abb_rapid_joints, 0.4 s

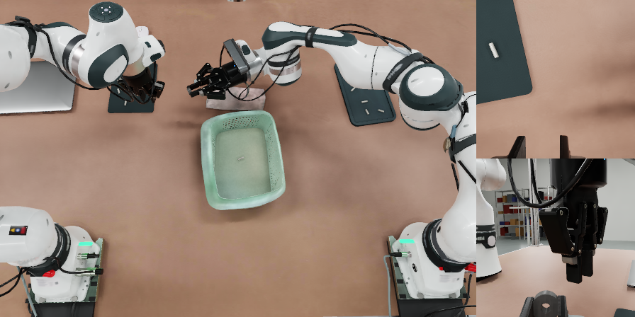R joints 4 87 63 -69 34 129 -121, 463 159 145, -43 90 0, 90 43 -1, 22. L joints -1 5 -28 -137 5 141 -20, 442 296 139, 0 0 -100, -21 -98 0, 30. Camera -94 18 1035, 35 0 -94, -1 -100 -1
T_ROB_R: MoveAbsJ [3.7,87.2,63.2,-68.6,34.2,129.1,-120.9], vmax, fine, tool0;
T_ROB_R: g_MoveTo 21.6;
T_ROB_L: MoveAbsJ [-0.6,5.2,-27.8,-136.8,5.2,141.3,-20.0], vmax, fine, tool0;
T_ROB_L: g_MoveTo 30.1;

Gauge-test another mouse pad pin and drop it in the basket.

T_ROB_R: g_MoveTo 0.0;
T_ROB_L: MoveAbsJ [0.7,21.5,-18.6,-128.4,13.9,147.9,-35.1], vmax, fine, tool0;
T_ROB_L: g_MoveTo 30.4;
